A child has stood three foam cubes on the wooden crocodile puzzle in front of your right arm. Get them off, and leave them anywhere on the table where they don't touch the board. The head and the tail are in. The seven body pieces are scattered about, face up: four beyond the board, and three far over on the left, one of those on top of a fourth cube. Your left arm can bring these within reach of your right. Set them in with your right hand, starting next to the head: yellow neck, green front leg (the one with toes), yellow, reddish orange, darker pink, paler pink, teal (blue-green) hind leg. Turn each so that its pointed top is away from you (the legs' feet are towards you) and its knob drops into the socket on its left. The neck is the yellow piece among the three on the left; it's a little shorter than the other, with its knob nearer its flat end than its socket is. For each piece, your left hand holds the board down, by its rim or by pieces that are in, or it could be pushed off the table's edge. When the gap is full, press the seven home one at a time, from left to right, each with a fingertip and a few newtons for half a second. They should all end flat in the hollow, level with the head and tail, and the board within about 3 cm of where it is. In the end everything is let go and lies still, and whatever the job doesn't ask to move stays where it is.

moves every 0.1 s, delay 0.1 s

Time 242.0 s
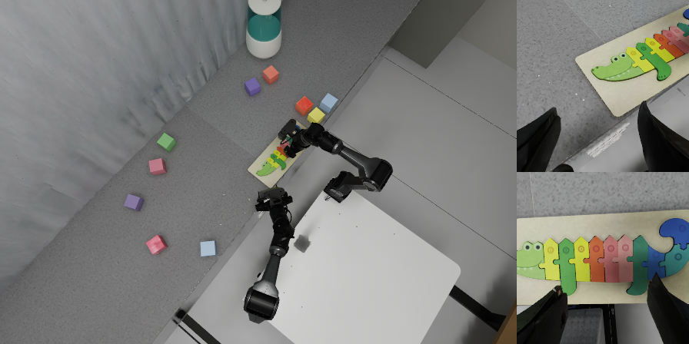C574 R536817368474595519566503575070 L511819321477564573597505525069

hold
hold
hold
hold
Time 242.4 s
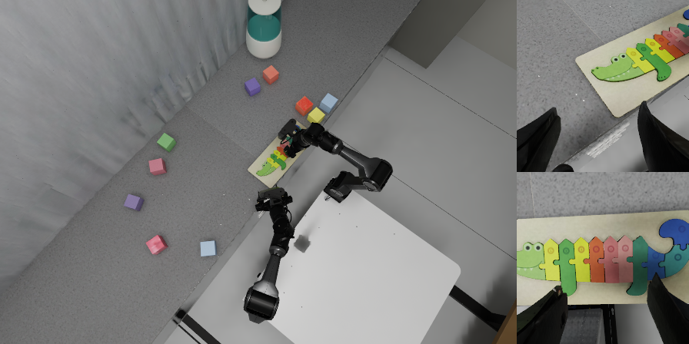C574 R536817368474594519566503575070 L511819321477564574597505525069

hold
hold
hold
hold
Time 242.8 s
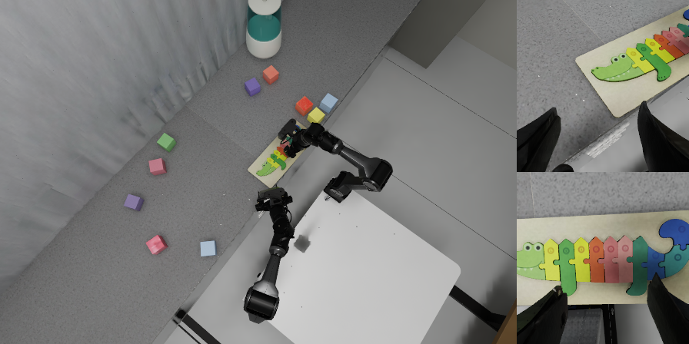C574 R536817368474594519566503575070 L511819321477564574597505525069

hold
hold
hold
hold
